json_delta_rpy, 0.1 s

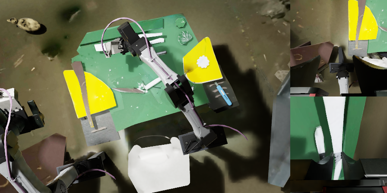R 565 -79 46, 43 30 -85, 89 3 46, 20. L 272 358 317, 48 0 -88, 1 -100 0, 86. Camera 163 -63 1210, 9 -2 -100, -25 -97 -1

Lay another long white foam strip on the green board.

{"right": {"position": {"x": 0.2, "y": -1.1, "z": -2.4}, "rotation": {"roll": 0.4, "pitch": 0.2, "yaw": 0.0}, "grip": 0.19}, "left": {"grip": 1.00}}
